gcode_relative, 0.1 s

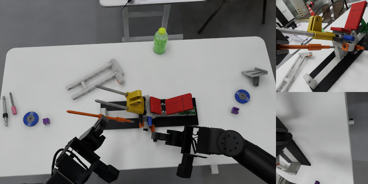R 379 -60 63, 29 68 -68, 1 70 71, 15. L 407 129 215, 77 -34 -54, -22 65 -72, 10. Camera 154 25 1107, 37 -2 -93, -6 -100 0

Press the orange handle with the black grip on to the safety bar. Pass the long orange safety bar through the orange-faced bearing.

T1 G91 G1 X0.0 Y0.0 Z0.0 A0.0 B0.0 C0.0 S0.0
T2 G91 G1 X-0.1 Y-3.2 Z-1.9 A0.4 B0.4 C-0.4 S0.0
